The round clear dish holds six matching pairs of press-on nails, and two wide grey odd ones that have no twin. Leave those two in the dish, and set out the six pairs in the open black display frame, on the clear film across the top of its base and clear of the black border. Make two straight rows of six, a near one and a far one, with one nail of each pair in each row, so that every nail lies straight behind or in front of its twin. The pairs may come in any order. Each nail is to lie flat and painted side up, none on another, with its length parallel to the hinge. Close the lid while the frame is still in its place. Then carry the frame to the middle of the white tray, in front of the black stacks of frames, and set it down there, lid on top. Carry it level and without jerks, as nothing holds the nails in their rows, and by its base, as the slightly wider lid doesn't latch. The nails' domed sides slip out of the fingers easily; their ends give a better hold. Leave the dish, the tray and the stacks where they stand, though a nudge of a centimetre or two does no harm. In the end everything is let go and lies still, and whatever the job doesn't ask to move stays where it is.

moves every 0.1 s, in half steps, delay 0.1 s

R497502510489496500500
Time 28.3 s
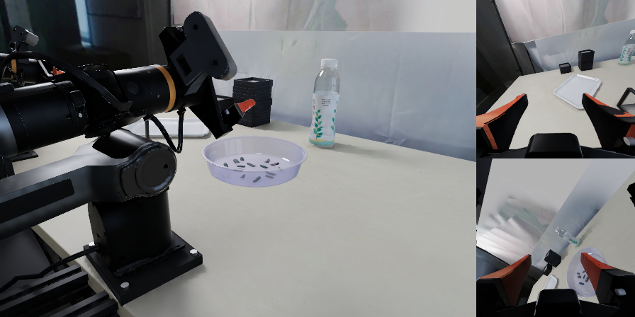C522 R500517382561497579548581466100 L392531476565520573572516432100

R496504519478492500500
R495508536461482500500
R493512548447476497500
R496522555436470495500
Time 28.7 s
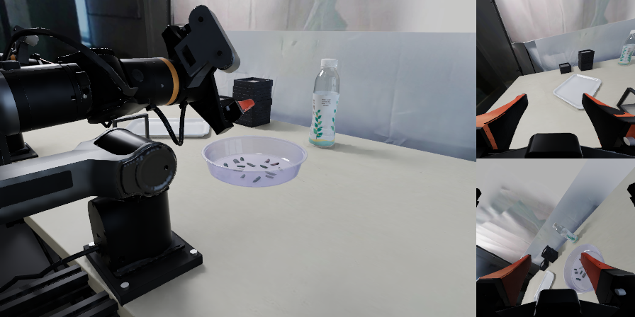C522 R500519386556511583549576457100 L392531476565520573572516432100

R496532557429466495500
R503544557426464496500
R504554554426464498500
R511564550426464498500
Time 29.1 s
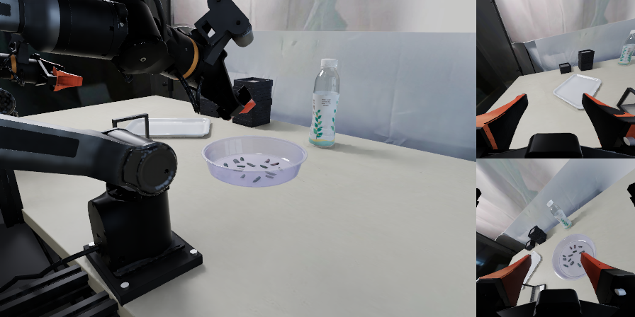C522 R500524396540543581560555441100 L392531476565520573572516432100

R513570544426466498500
R517576538428464498500
R522580534428464498500
R524588529428464498500
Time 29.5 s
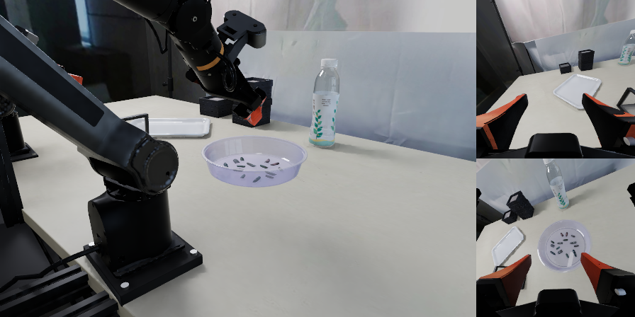C522 R502535402527570566570533436100 L392531476565520573572516432100

R526592524429464495500
R525584516438468496500
R525574510447472497500
R519552505463480497500
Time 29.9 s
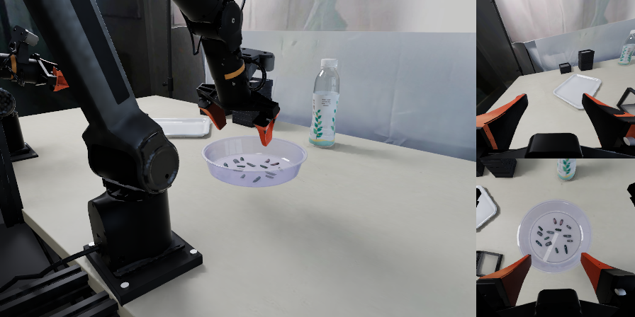C522 R506551407517591537583507444100 L392531476565520573572516432100

R511536502473486497500
R506520500486492497500
R504510500493496498500
R503504501
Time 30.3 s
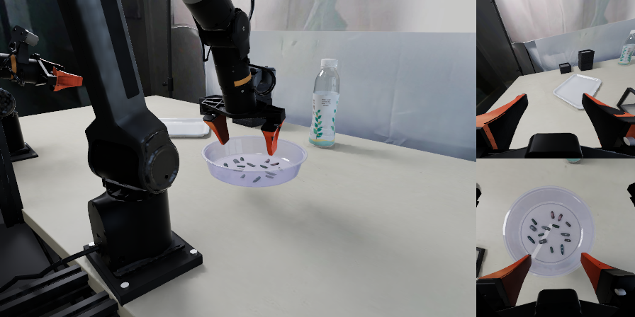C522 R507555407516594529586501449100 L392531476565520573572516432100

hold
hold
hold
hold
hold
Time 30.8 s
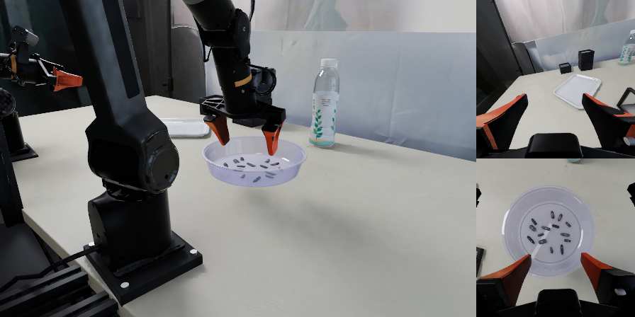C522 R508555407516595528586500449100 L392531476565520573572516432100

hold
hold
hold
R518498502493506505460
R534498504487512509460
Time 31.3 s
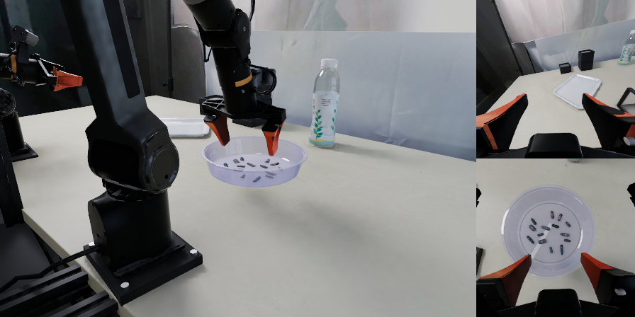C522 R508555408516595527586500449086 L392531476565520573572516432100

R552516506475520518460
R563536503467526526462
R545556500465528526475
R525566497469526525491
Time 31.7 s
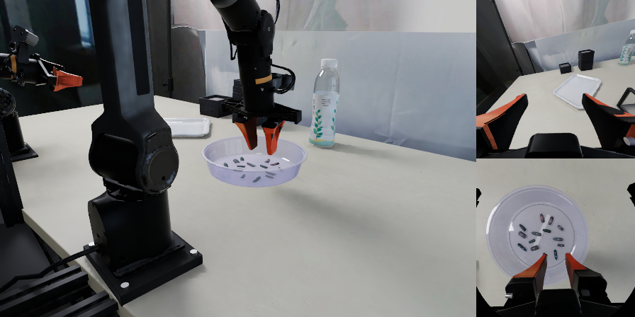C522 R517560410507599510580500440029 L392531476565520573572516432100

R507554495480518516500
R503538492490510508500
R502516493497504503500
R503506497
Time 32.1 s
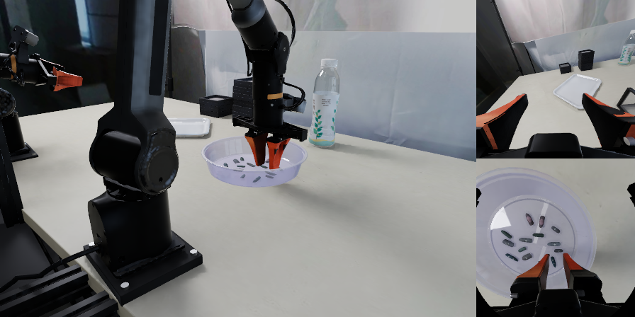C522 R518568410501600501576500435029 L392531476565520573572516432100

R503502497
R503502497
R503500497
R503500497
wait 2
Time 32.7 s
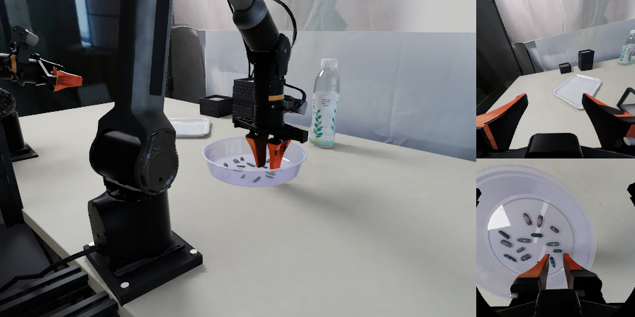C522 R518568409500600501575500434029 L392531476565520573572516432100

hold
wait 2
R497514497500504500500
R498528494
R499532498
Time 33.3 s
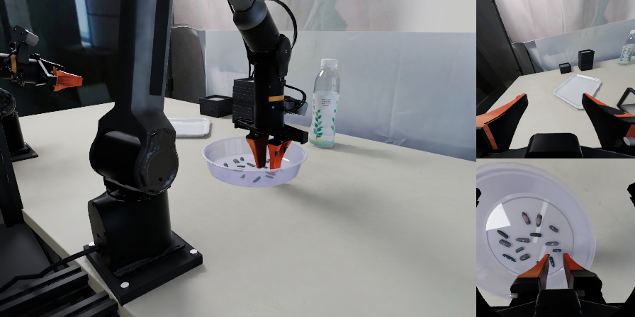C522 R518569408500600500575500433029 L392531476565520573572516432100

R501530502
R503522503
R503518503
R503514503
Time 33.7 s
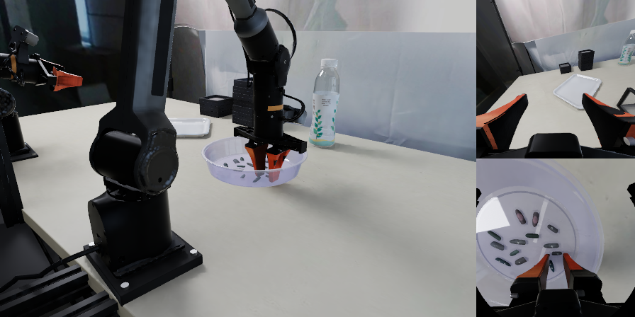C522 R518573408500600500574500433029 L392531476565520573572516432100

R501514504
R501510504
R501510504
R501510504
R501510504
R501510504
R501510504
R501508504
R501508504
R501508502502502499485
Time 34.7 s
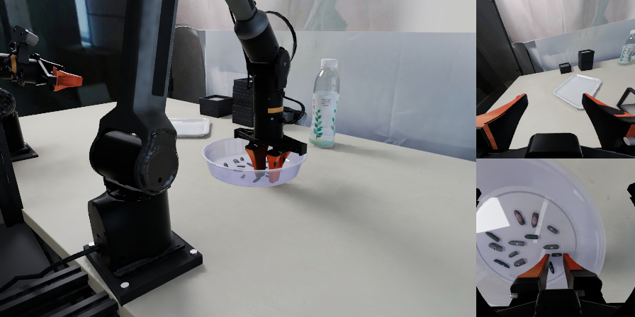C522 R518573408500600500574500433029 L392531476565520573572516432100

R501510502502502499485
R500508500500500500492
R497508499
R497508499
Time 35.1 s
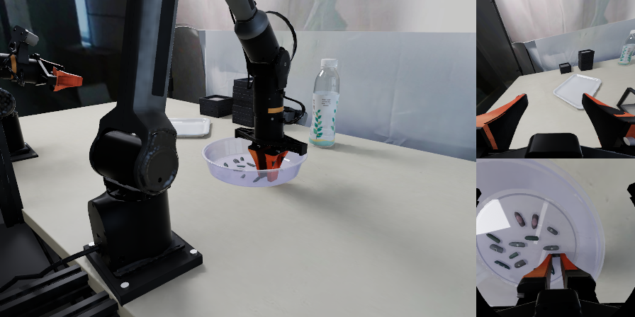C522 R518573409501600501574500432018 L392531476565520573572516432100

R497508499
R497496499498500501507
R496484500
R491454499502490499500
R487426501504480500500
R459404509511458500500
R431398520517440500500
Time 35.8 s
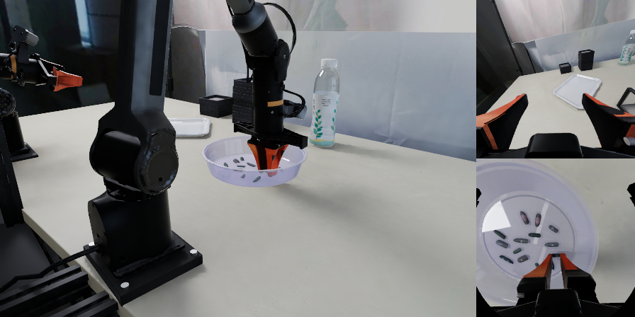C522 R517566409501600504578501438016 L392531476565520573572516432100

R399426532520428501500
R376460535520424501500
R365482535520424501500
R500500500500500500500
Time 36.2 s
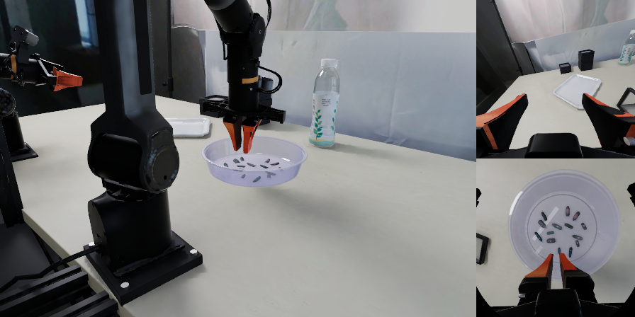C522 R499559414496599513596507473015 L392531476565520573572516432100

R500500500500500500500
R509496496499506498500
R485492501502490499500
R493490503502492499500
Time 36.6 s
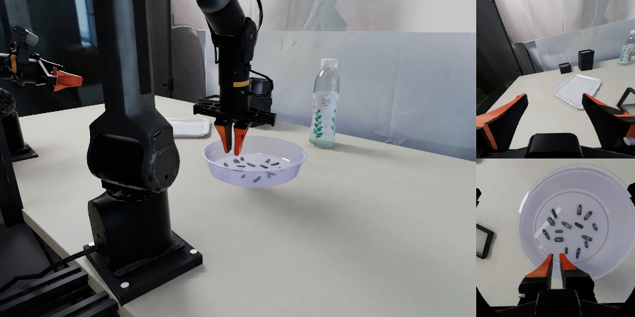C522 R499560414496599512595507470015 L392531476565520573572516432100

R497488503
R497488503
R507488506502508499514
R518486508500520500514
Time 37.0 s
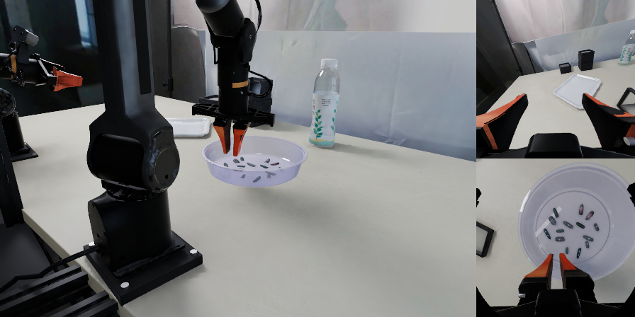C522 R499560414496599512596507472018 L392531476565520573572516432100

R537486512496540501507
R550490513494556502500
R564494510489568504500
R569496508487574505500
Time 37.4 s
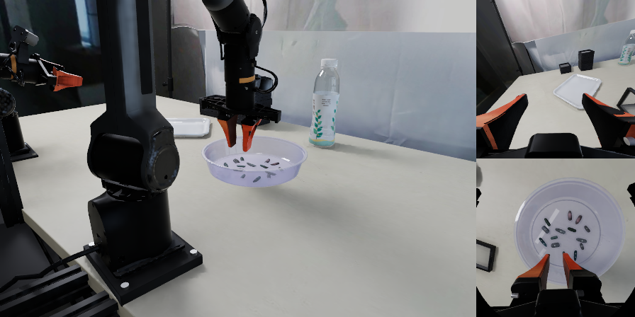C522 R506559417499599513585508448028 L392531476565520574572516432100

R572496509487578505500
R572496509487578505500
R569508506487578505500
R566520505487578505500
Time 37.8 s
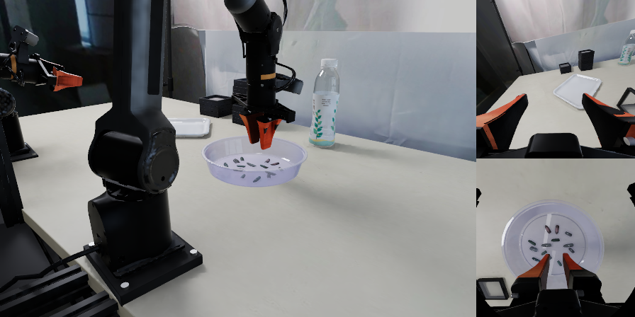C522 R516559420501600509560507420028 L392531476565520574572516432100

R548534501489566504500
R529540497491552504500
R513534495492530501500
R509526496496516500500
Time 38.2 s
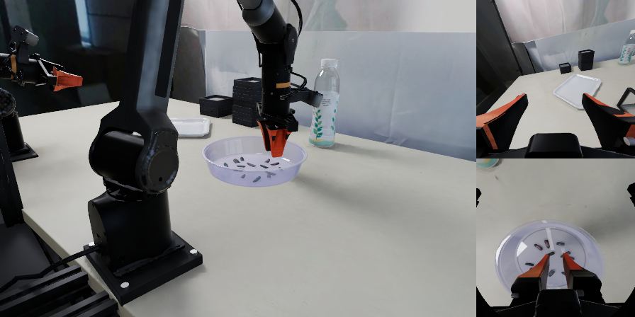C522 R522565420499600502527502404028 L392531476565520574572516432100

R510514498499506498500
R508506499
R507504495
R504502494
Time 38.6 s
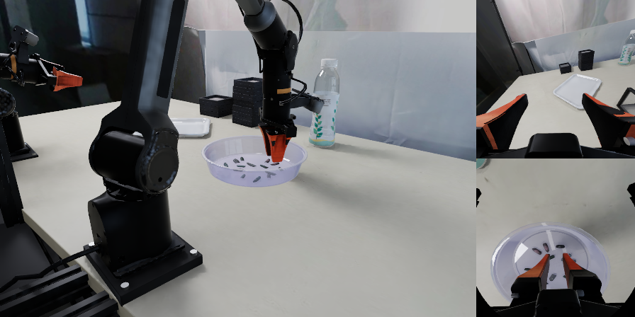C522 R523567420500600503525503403028 L392531476565520574572516432100

R504502494
R504502494
R504502494
R502502495
hold
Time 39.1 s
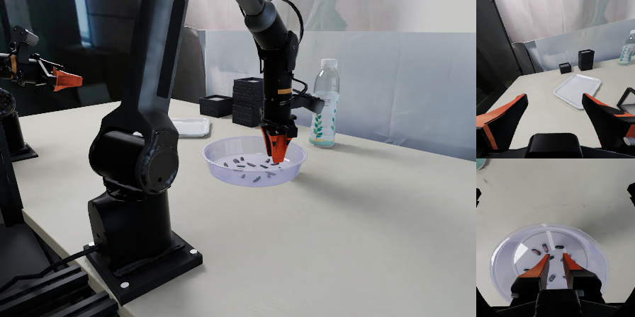C522 R523567420500600503525502403028 L392531476565520574572516432100

hold
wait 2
R507514497496504501500
R514530492496510501500
R515532494496508501500
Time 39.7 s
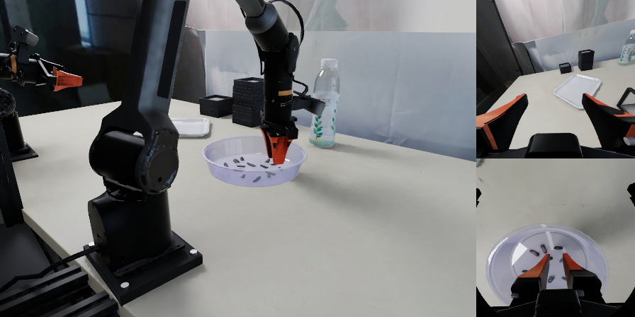C522 R524568419500600501524501403028 L392531476565520574572516432100

R511524502
R507516506
R505512507
R505510507
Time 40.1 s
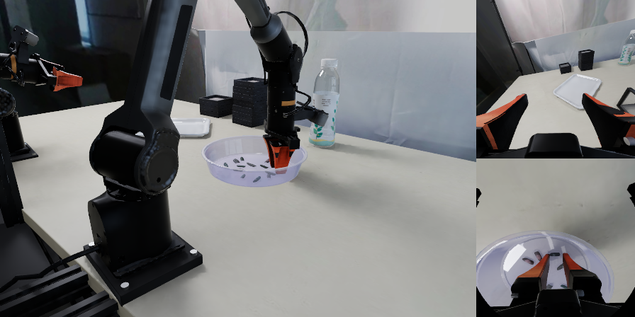C522 R525573418499600499521499402028 L392531476565520574572516432100

R501508504
R501506504
R501506504
R501506504
R501506504
R501506502
R501506502
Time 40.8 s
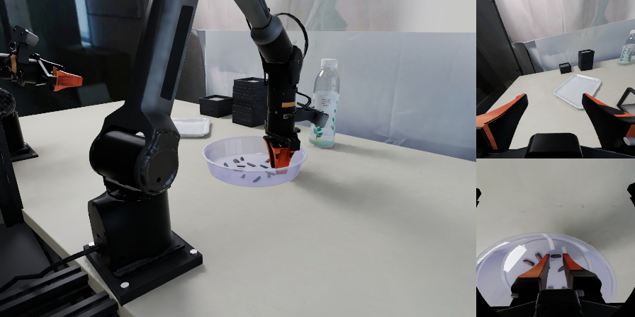C522 R525573418499600500521500402028 L392531476565520574572516432100

R501506502
R500506500
R500504500
R500504500500500500486
R500506500500500500486
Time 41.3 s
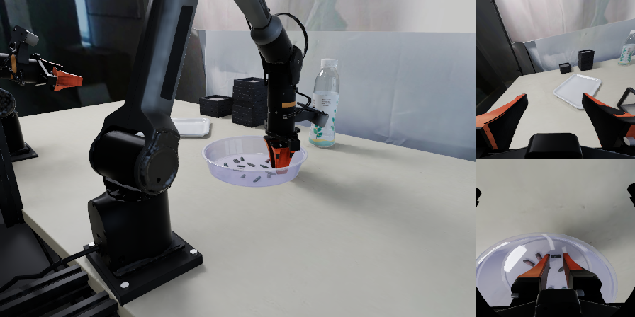C522 R526573419500600500521500402025 L392531476565520574572516432100

R499504498500500500492
R497504499
R497504499
R497504499
R496492500500500500506
R496478500
R491452499502490499500
R487426501504478499500
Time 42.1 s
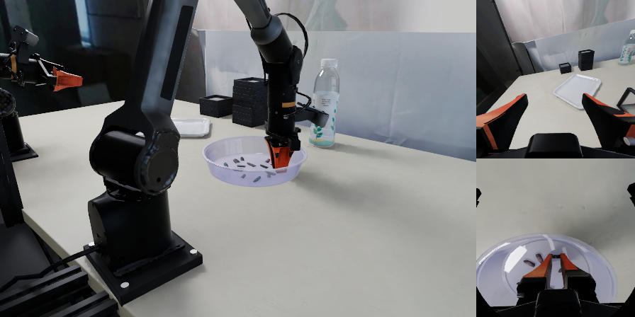C522 R526573419500600501521501402018 L392531476565520574572516432100

R465406505509454496500
R443402509515434494500
R413428514518422495500
R393456518518418497500
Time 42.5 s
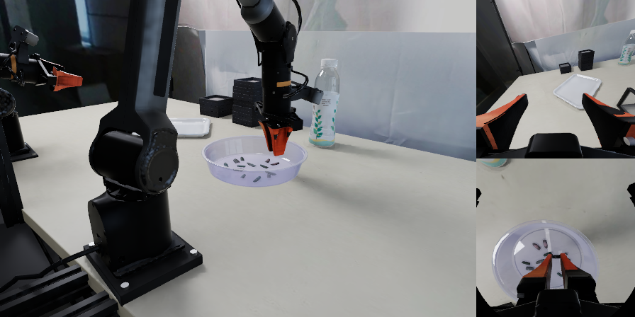C522 R520560419503600507549505413018 L392531476565520574572516432100

R385476519518418497500
R385482525521418494500
R389482528523420493500
R389482528524420495500
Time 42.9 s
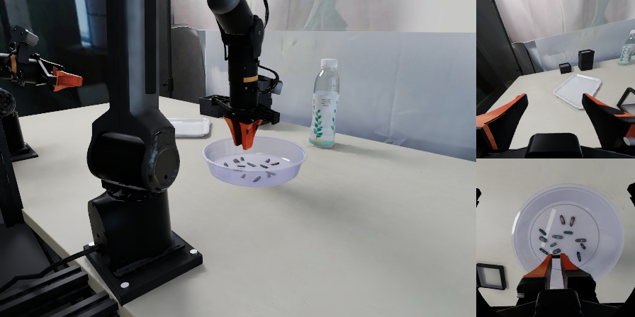C522 R503559421499599513578509439018 L392531476565520574572516432100

R389482528524420495500
R387482529526420494500
R385482529526420494500
R385480529526420494500
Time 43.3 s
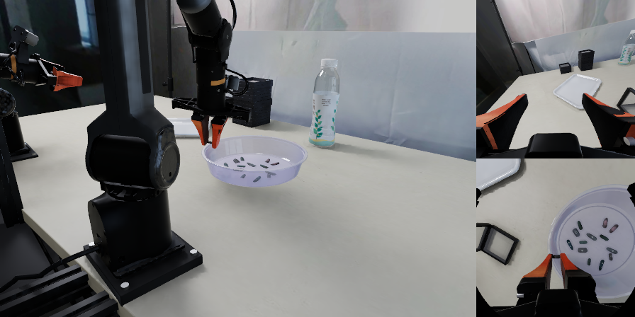C522 R485559425493597522597512480018 L392531476565520574572516432100

R386480527524420495500
R386480527524420495500
R385480525525420497500
R383482526525418497500
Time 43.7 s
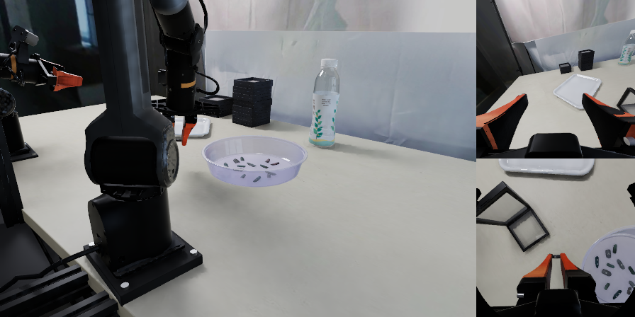C522 R467559428484595527596509525018 L392531476565520574572516432100

R385492529525418497500
R387502535524420495500
R400516545518446497500
R412524551513470501500
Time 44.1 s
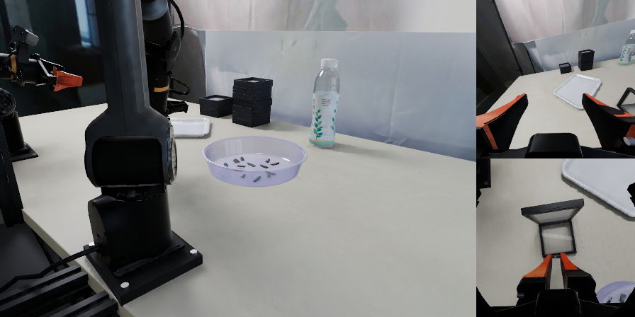C522 R449561431474593527577503564018 L392531476565520574572516432100

R436520544508490503500
R454512537506496504500
R471498526505498502500
R484488519505500502500
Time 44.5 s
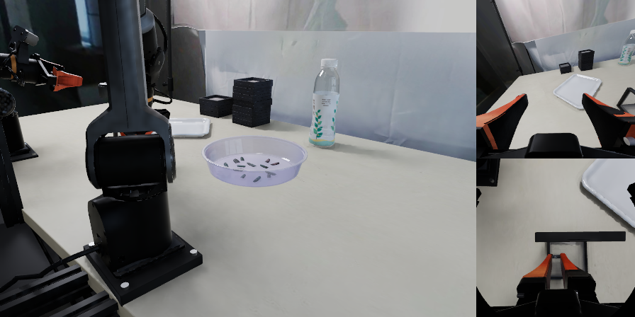C522 R439567436472592526571501571018 L392531476565520574572516432100

R488484513505500502500
R490482512505500502500
R490482512505498502500
R489482511505498502500
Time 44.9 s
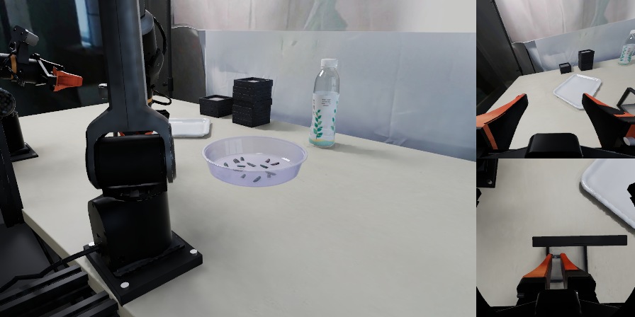C522 R439567437472592527571501570018 L392531476565520574572516432100

R492486507
R495490504
R497492503
R496492501
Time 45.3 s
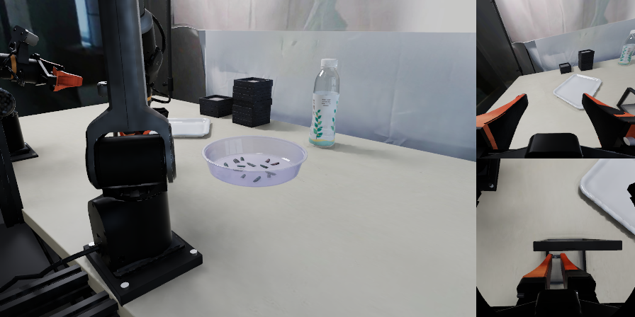C522 R438566438472592528571501570018 L392531476565520574572516432100

R497494499
R497496499
hold
hold
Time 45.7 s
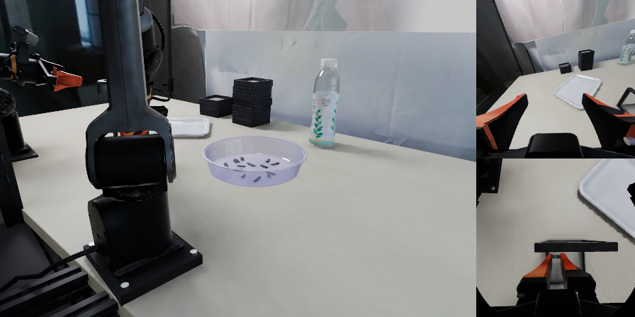C522 R438565438472591529571500571018 L392531476565520574572516432100

hold
R496508501492502495500
R494514507484502487500
R496518506480504482500
R501526502478504481500
R506528498484504487500
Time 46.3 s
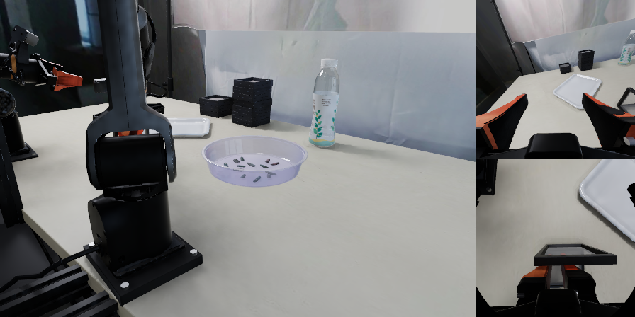C522 R436565440478595523572500570018 L392531476565520574572516432100

R507528495490502491500
R505526496494500496500
R503526497
R504524499
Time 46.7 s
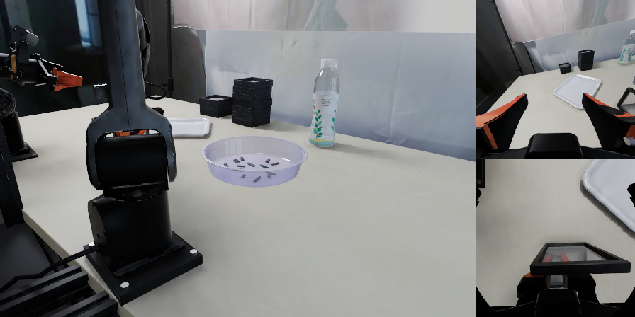C522 R436568440480596519572501569018 L392531476565520574572516432100

R504522499
R504518500
R504514500
R504514500
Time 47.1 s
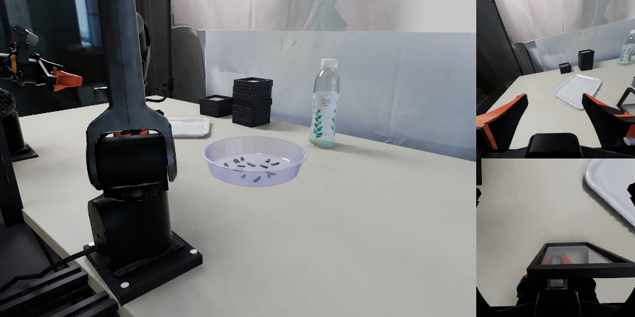C522 R436569440481596518572502569018 L392531476565520574572516432100

R504514500
R503514501
R503510501
R504508499
R503504497
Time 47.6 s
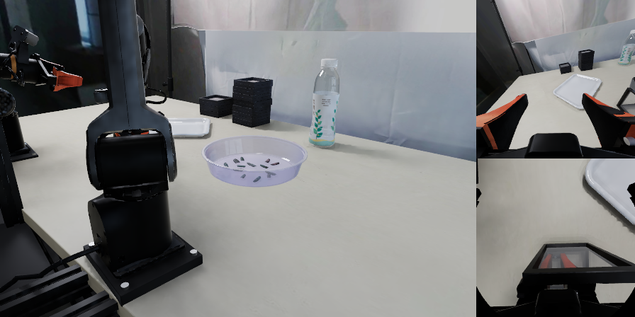C522 R437570440481596518572501569018 L392531476565520574572516432100

hold
hold
hold
hold
R500500500500500500514
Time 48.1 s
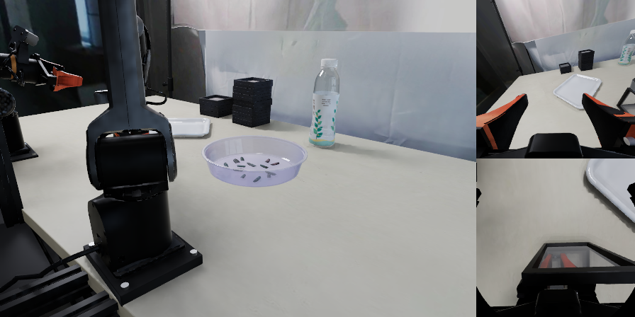C522 R437571440481597518572501569018 L392531476565520574572516432100

R500500500500500500507
hold
hold
hold
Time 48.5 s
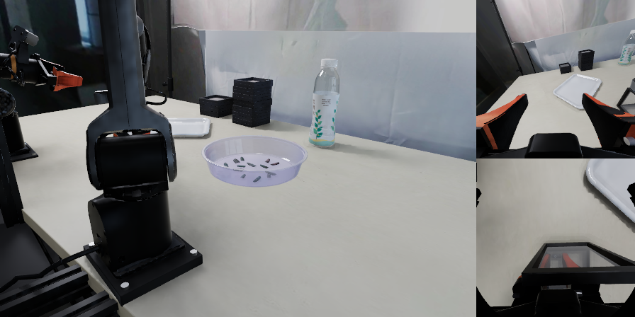C522 R437571440481597518572501569025 L392531476565520574572516432100

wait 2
R508478493
R514458486
R536430471498514501500
R559414458494528500500
R597434452487552501513
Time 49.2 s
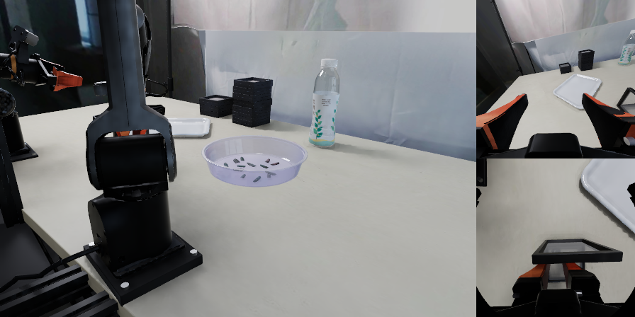C522 R439564438481596520574500568025 L392531476565520574572516432100

R622460451483566500513
R640484451480576499507
R645492453482578498500
R645496453483580500500
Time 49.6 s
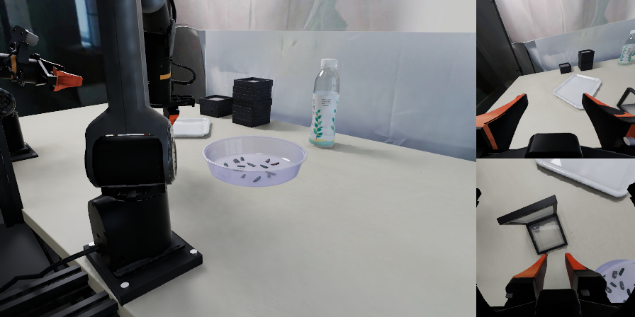C522 R462558430489598517594505532037 L392531476565520574572516432100

R645496453483580500500
R643494454483578500500
R643494454483578500500
R643492454483578500500
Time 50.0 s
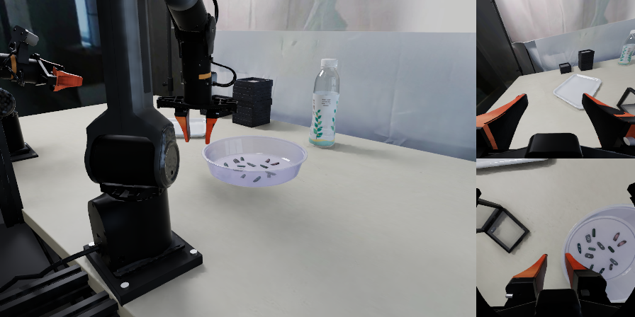C522 R483558425495599514600506494037 L392531476565520574572516432100

R642492458483578500500
R640504457483580500500
R637512456481580501500
R604538464485558501500
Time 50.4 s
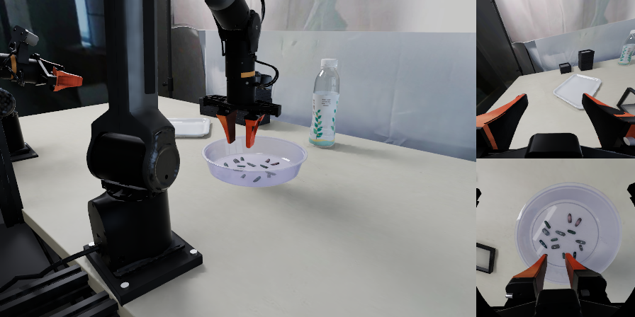C522 R510559418500600506584503447037 L392531476565520574572516432100

R574558474490538502500
R537556486494518500500
R522544496497508499500
R512522498
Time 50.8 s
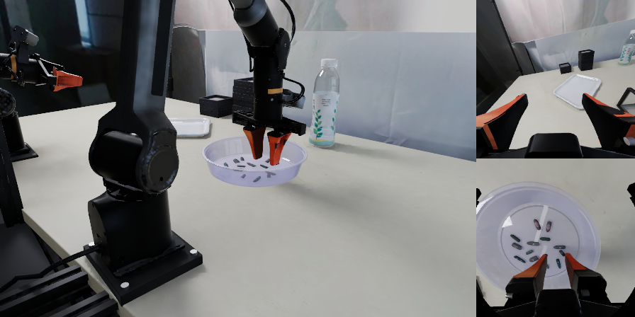C522 R518566414499600501576501435037 L392531476565520574572516432100

R507510497
R507502495
R506502493
R506502493
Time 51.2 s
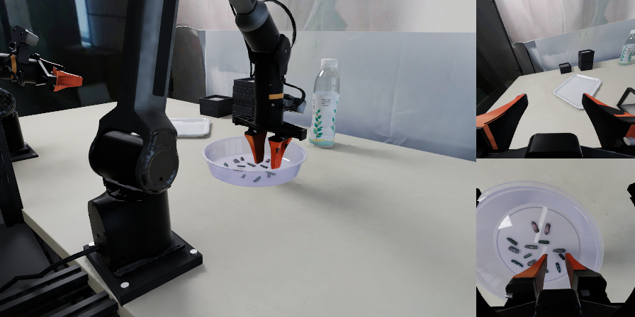C522 R518568415499600501575501434037 L392531476565520574572516432100

R504502494
R505502496
hold
hold
